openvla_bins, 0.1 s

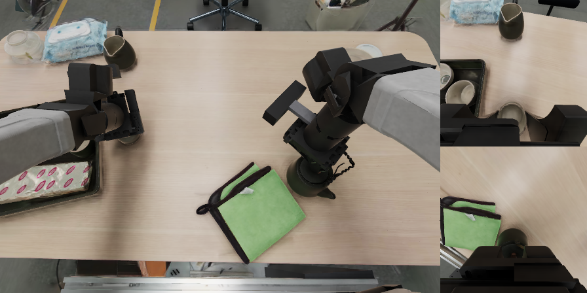R 205 45 495, -5 38 92, 68 -67 31, 9. L -238 -39 601, -13 -19 97, 98 -20 9, 57. Camera 548, -1 -43 -90

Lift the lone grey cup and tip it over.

128 124 119 128 128 128 0 128 125 121 128 128 128 166
